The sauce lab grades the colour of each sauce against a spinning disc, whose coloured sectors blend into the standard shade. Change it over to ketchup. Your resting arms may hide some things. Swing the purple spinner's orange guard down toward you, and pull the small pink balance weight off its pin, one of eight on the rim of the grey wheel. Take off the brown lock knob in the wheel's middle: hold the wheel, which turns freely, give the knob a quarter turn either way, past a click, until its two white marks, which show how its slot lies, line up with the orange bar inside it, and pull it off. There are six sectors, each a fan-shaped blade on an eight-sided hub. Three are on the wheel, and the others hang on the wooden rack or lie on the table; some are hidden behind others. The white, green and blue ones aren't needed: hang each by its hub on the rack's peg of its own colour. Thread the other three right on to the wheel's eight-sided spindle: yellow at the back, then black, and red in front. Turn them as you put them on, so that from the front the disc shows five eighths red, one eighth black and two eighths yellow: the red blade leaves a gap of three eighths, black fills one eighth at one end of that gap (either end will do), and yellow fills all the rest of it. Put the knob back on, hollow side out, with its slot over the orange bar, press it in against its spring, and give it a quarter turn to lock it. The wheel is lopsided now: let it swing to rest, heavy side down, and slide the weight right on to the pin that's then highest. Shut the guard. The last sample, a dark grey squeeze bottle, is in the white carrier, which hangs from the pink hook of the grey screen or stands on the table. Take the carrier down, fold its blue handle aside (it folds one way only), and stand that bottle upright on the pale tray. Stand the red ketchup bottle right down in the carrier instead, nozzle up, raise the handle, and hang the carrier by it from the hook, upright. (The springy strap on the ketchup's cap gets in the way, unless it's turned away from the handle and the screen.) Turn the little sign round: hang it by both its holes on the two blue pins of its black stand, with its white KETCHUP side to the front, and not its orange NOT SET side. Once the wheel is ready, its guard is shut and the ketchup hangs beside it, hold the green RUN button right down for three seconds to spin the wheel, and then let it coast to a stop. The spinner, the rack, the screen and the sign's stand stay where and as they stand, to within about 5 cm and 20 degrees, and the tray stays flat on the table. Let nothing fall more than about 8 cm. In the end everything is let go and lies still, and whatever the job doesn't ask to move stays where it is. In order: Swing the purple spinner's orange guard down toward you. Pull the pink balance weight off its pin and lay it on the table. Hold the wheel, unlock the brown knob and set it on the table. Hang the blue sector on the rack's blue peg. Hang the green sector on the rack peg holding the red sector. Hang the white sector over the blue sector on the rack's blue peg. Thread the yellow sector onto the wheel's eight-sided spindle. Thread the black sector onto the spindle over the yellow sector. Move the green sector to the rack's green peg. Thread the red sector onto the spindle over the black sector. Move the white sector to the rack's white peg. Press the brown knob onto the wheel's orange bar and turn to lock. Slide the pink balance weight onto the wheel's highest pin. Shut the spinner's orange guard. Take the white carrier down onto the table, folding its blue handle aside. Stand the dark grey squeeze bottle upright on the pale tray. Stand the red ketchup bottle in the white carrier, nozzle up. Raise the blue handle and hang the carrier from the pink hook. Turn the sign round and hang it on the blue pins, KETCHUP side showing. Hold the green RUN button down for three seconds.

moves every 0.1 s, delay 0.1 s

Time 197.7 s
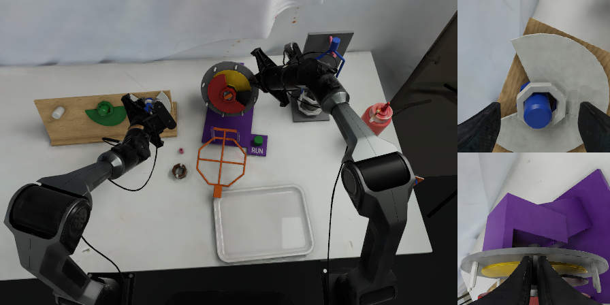C566 R519674386447570548544571445005 L438686372493550587544579458060

L497506508
L498506509
L498506508
L497505506
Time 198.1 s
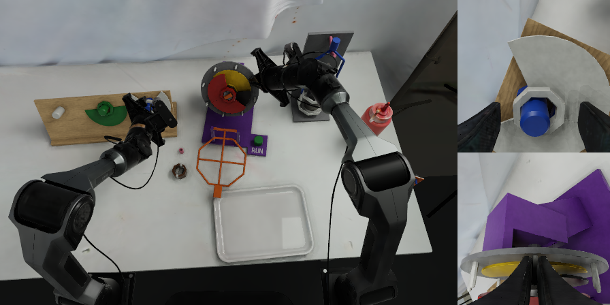C566 R519674386447570548544571445005 L438687374493550586544579458060

L497504506
L496503505
L496502504
L496502504
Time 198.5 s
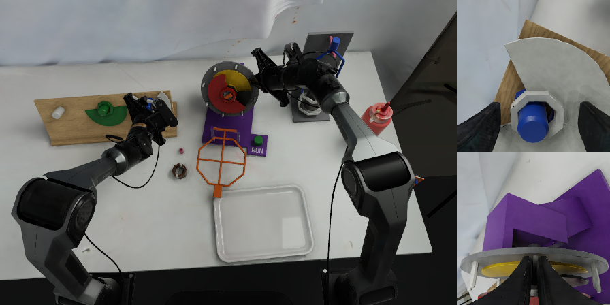C566 R519674386447570548544571445005 L439688375493550587544579458060

L496502504
L496502503
L497502502
L499502501500500500470
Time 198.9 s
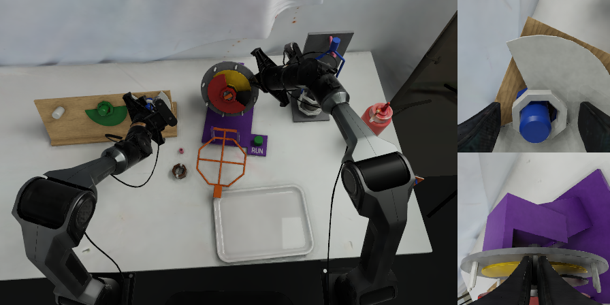C566 R519674386447570548544571445005 L438688375493550586544579458055

L500501501500500500470
L500500501500500500482
L500501500499500500489
L500501500499500500489
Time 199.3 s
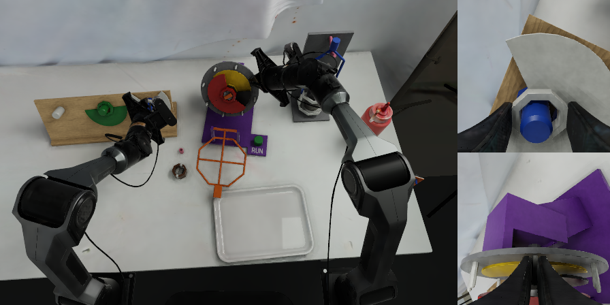C566 R519674386447570548544571445005 L438688375493549587544579458042

L500501500499500500489
hold
hold
hold
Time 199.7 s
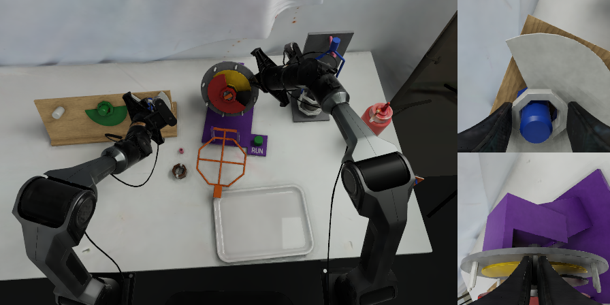C566 R519674386447570548544571445005 L438688375493550586544580458042

hold
L502495492
L503490485500500499490
L503487478
L504485474
L502481468
